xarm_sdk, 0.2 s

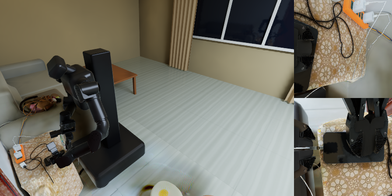R 207 44 28, 25 -2 -97, -9 -100 -1, 7. L 328 29 34, 12 -84 -53, -99 -12 -3, 0. Camera 359 1141 1065, -60 -61 -52, -72 70 0
right.set_servo_cartesian([206.5, 43.9, 28.4, -179.6, -14.6, -5.2])
right.set_gripper_position(70)
left.set_servo_cartesian([328.3, 28.9, 34.2, -177.1, -58.2, -85.4])
left.set_gripper_position(0)

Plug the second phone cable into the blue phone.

right.set_servo_cartesian([207.3, 43.6, 27.6, -179.9, -14.7, -5.1])
right.set_gripper_position(0)
left.set_servo_cartesian([319.0, 37.7, 17.8, -179.4, -55.9, -83.5])
